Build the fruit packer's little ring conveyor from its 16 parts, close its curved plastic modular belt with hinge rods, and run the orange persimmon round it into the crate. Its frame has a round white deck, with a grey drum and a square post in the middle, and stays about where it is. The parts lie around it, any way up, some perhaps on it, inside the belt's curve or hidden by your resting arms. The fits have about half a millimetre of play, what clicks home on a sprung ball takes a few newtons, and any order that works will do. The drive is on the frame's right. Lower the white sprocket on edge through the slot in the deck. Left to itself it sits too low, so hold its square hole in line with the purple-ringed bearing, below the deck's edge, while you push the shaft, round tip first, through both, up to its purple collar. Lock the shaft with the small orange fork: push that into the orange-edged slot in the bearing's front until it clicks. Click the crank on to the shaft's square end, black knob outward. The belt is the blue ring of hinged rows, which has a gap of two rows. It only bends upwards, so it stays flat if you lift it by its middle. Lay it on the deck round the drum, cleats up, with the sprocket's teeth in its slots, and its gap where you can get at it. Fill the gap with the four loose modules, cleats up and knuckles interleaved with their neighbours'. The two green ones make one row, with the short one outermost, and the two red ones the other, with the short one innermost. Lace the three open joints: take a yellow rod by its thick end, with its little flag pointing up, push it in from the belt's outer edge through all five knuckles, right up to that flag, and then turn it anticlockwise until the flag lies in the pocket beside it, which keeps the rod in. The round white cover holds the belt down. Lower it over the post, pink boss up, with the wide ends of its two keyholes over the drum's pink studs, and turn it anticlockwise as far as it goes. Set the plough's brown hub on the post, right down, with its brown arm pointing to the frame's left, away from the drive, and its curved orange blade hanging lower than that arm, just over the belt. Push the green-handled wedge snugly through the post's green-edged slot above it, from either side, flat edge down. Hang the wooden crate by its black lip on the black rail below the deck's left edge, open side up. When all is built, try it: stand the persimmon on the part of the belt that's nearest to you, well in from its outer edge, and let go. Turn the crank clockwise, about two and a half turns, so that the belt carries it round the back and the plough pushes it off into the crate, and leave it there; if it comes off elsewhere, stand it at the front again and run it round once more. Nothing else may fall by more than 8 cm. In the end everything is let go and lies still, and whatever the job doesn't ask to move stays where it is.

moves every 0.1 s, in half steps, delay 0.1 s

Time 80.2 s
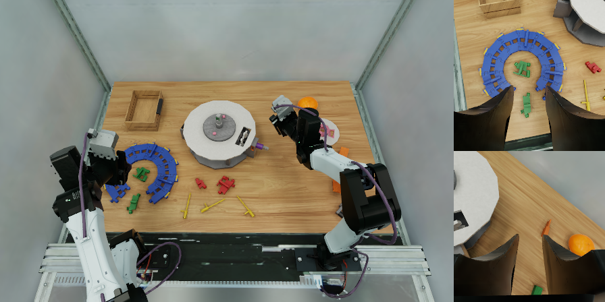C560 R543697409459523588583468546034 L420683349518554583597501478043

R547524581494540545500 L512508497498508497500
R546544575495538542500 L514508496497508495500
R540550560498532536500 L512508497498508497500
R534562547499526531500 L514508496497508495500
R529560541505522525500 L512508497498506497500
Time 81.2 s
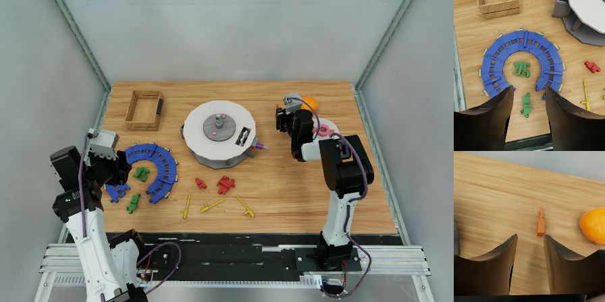C560 R551718424477520595597495524037 L420683349519553583597501477043

R522534517506510510500 L511508496497506495500
R520528514505510509500 L511508496497506495500
R518522515505508509500 L512508497497506495500
R517520513505508509500 L511508496498506497500
R515520514505508509500 L511508496498506497500
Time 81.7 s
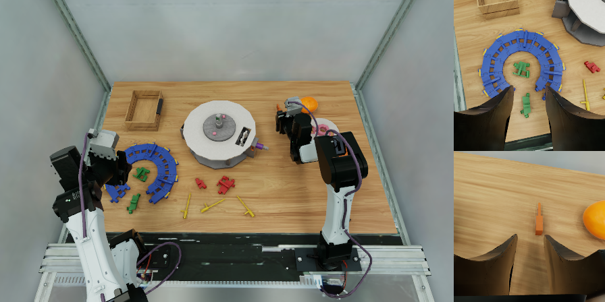C560 R552723425479520596598498522037 L420683349519553582597501477043

R517520513504508507500 L511508496497506495500
R517520513504508507500 L511508496498506497500
R516512512504506507500 L512508497495506496500
R514506513506506506500 L511508496496506498500
R516504512506506506500 L510508497496506498500
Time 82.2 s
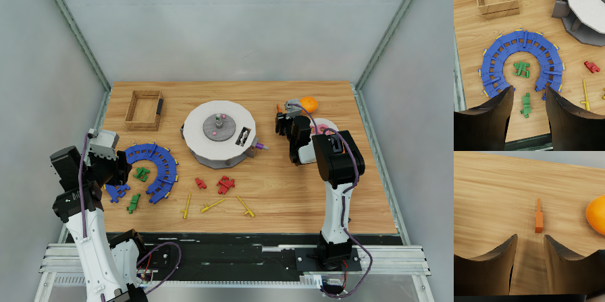C560 R553726425480519596598499521037 L420683349519553582597501477043

R513502511505506504500 L510508497498504497500
R515506510503506505500 L508508498498504497500
R514506508503506505500 L510508497498506497500
R514506508503504505500 L508508498498504497500
R514506508503504505500 L511508498498506497500
R514508508502504503500 L511508498498506497500
R514508508502504503500 L511508498498506497500
R511508507502504503500 L511508498498506497500
R511508507502504503500 L510508497498506497500
R511508507502504503500 L510508497496506498500
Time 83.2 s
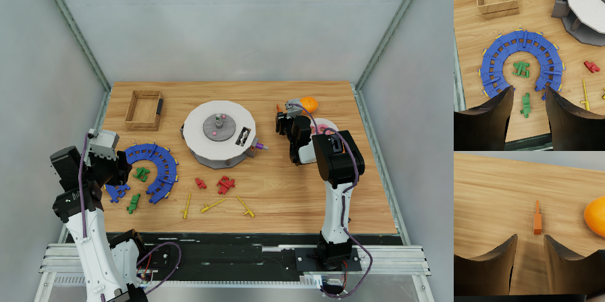C560 R553725426480518596598499520037 L421683349520553582597501476043

R511508507502504503500 L508508498496504498500
R511508507502504503500 L508508498
R511508507500504504500 L505508497
R509504504 L505508497
R506498503 L503508498
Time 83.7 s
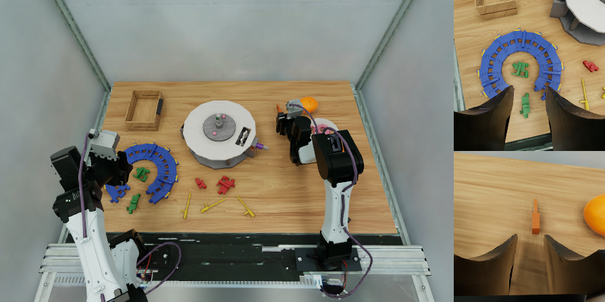C560 R554727426481518597598500519037 L421683349520553582597501475043

R501496502 L503508498
R501496502 L503508498
R501496502 L503508498
R501496502 L503508498
L503506498
L503506498
L503504498
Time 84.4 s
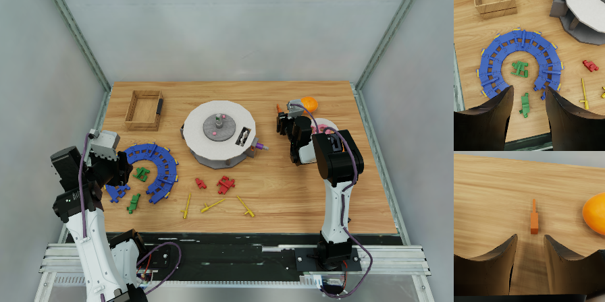C560 R554727426481518597598501519037 L421683348521554582597501475043

L503502498
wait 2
R505504504
R508506509503502501500
R507514519
R502524524
R499526522
R497522518
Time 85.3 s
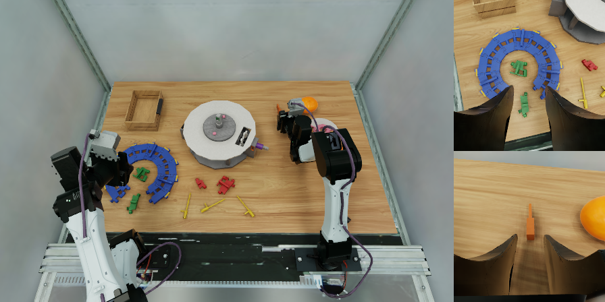C560 R555728430483516597598501517037 L422684348521554582597500475043

R497516515
R497516515
R496518514
R499520505
R499520505
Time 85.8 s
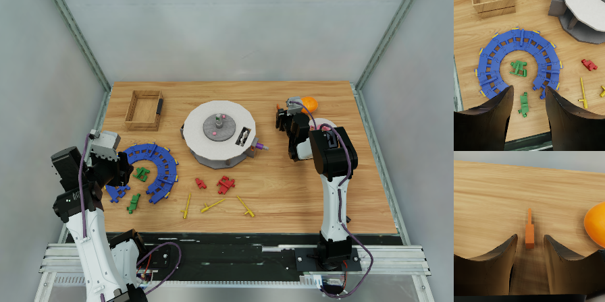C560 R555730434483515597598501517037 L422684348521554582597500475043

R497520506
R497516506
R498516501
R498516497
R500516496
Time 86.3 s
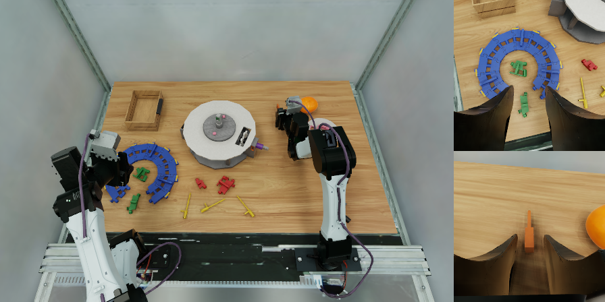C560 R554730435483514597598501517037 L422684348521554582597500475043

R498516497
R498516497
R498516497
R500516496
R500516496
R500516496
R500516496
R498514497
R500514496
R498512497
R498508497
R498508497
R498508497
R498508497
R498508497
R498508497
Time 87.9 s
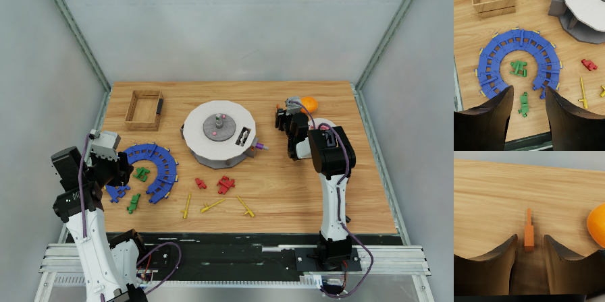C560 R555731435483515597598501517037 L422684348521554582597500475043

R499506498
R499504498
hold
hold
hold
R499502498499500498463
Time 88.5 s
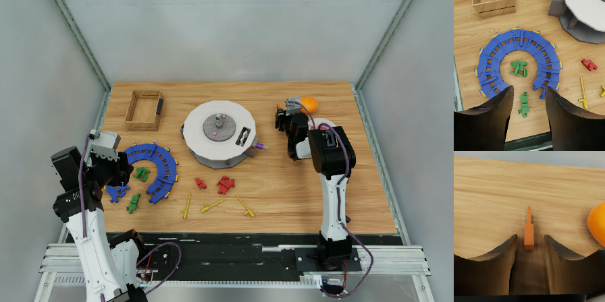C560 R555732435483516597598501517037 L422684348521554582597500475043

R499502498499500498463
R499502498499500498476
R499502498499500498490
R499502498499500498490
R499502498499500498490
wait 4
R502490499
R501476497
R501450497
R501422497
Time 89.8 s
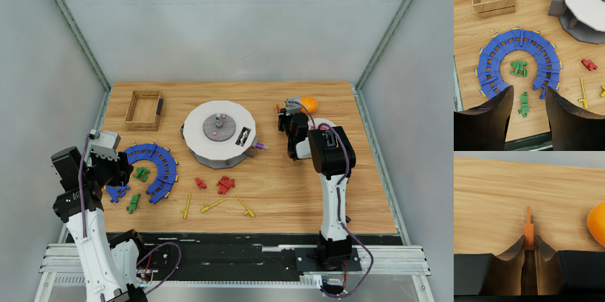C560 R555732435483517597599501517011 L422684348521554582597500475043

R507408480491506496490
R512398465487512494490
R513408446479522492490
R512432433471528489490
R490446427465534495490
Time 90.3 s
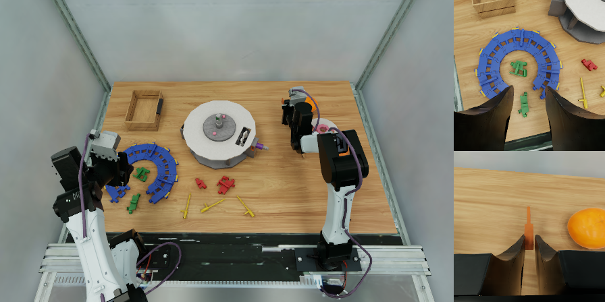C560 R557715430493526596600498508012 L422684348521554582597500475043

R476452424464538502490
R457436426469544514490
R445406433479548519490
R441390428489550525490
R445390414495550526490
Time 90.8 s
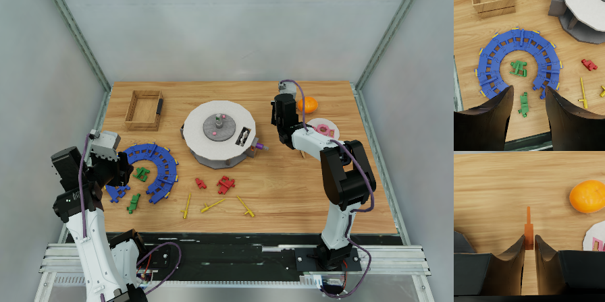C560 R545705417510544589599501489012 L422684348521554582597500475043

R467414404496546521490
R486434404497542515490
R498444409498538513490
R505450409502536511490
R507448408505534509490
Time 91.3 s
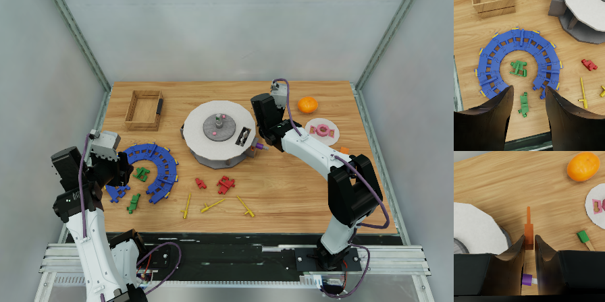C560 R537696400523550583595506470012 L422684348521554582597500475043

R507448405509530507490
R517458402510528501490
R527472399508526498490
R536488395508526493490
R539504396508524486490
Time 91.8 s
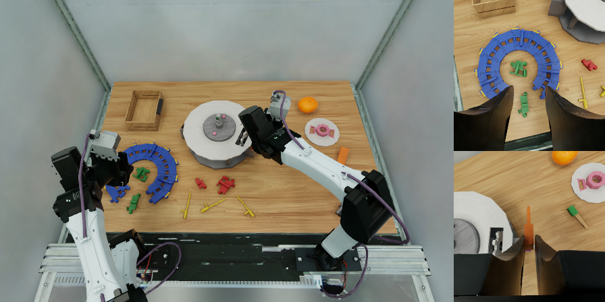C560 R535689382531548582591508460012 L422684348521554582597500475043

R541512400510522482490
R540516402514520480490
R521530421519516477490
R501538439525512476490
R489542458528508477490
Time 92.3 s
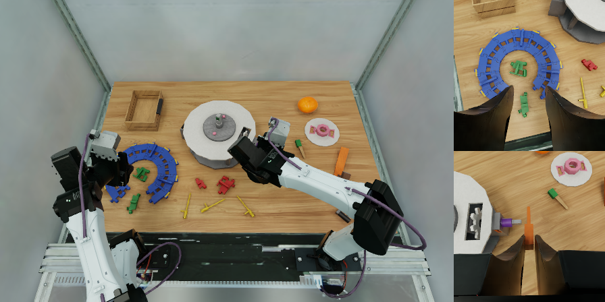C560 R535693365539540583590501457012 L422684348521554582597500475043

R477552481526506480490
R467554496526506485490
R457552506526504489490
R449550511527502496490
R446538515526500501490
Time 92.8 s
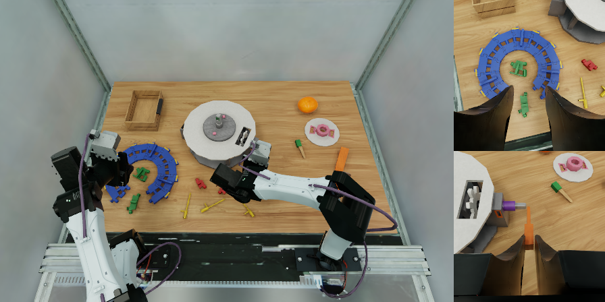C560 R526707362542528586590493458012 L422684348521554582597500475043

R451522519525502506490
R457510521523502507490
R462502518522502506490
R477496511519502505490
R482496513515502503490
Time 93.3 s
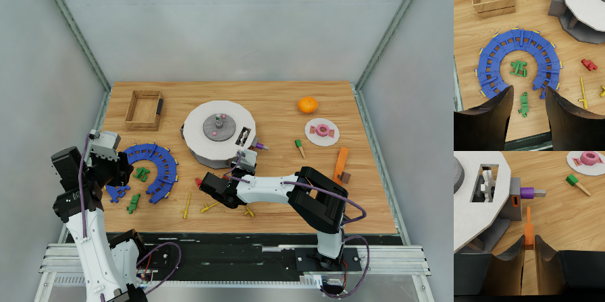C560 R519714364541523588591496458012 L422684348521554582597500475043

R486494515515502503490
R487496517515502503490
R488498519513500499490
R492500518511500498490
R496502516509500495490
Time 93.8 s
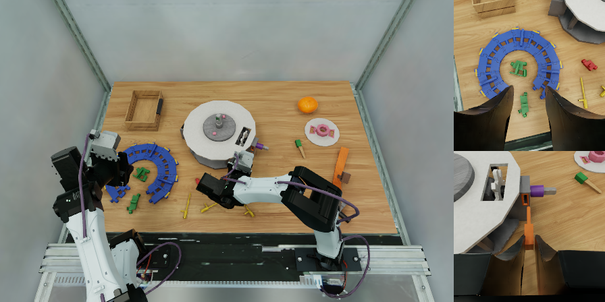C560 R515715366539521589591503459012 L422684348521554582597500475043

R502508511508502493490
R507508508507502491490
R512506505506502490490
R515500503506504490490
R517500502506504490490
